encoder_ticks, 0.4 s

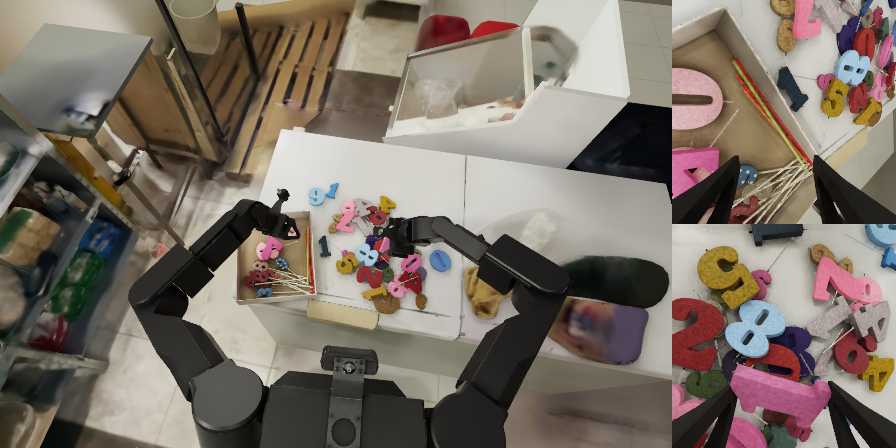R joints -81 35 99 -80 -54 38 32, 504 -106 104, 20 45 -87, 97 3 23, 68. L joints 58 -45 -63 83 98 7 -71, 497 191 115, 4 -55 -83, -38 -78 50, 58. Camera 6 22 1140, 46 3 -89, 8 -100 1
1125,2448,3174,1134,1434,2477,2413,68,2712,1539,1329,2987,3161,2123,1243,58

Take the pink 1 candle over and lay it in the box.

1251,2510,3047,1094,1514,2421,2126,62,2631,1613,1434,2915,3390,2104,1272,55
